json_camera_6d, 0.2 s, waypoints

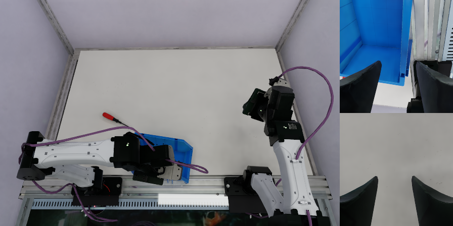R 311 -23 854, 1 -43 90, 94 30 13, 48. L -82 198 807, 24 35 90, -18 93 -31, 49. Camera 942, -2 -48 -88
{"right": {"position": [0.311, -0.023, 0.854], "rotation": [0.332, -0.852, -0.405, 0.943, 0.305, 0.132], "gripper": 0.048}, "left": {"position": [-0.082, 0.198, 0.807], "rotation": [0.954, 0.082, -0.290, -0.175, 0.933, -0.314], "gripper": 0.049}}

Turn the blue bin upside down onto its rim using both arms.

{"right": {"position": [0.311, -0.023, 0.853], "rotation": [0.326, -0.854, -0.405, 0.945, 0.301, 0.125], "gripper": 0.048}, "left": {"position": [-0.064, 0.229, 0.863], "rotation": [0.949, 0.082, -0.303, -0.177, 0.937, -0.301], "gripper": 0.048}}
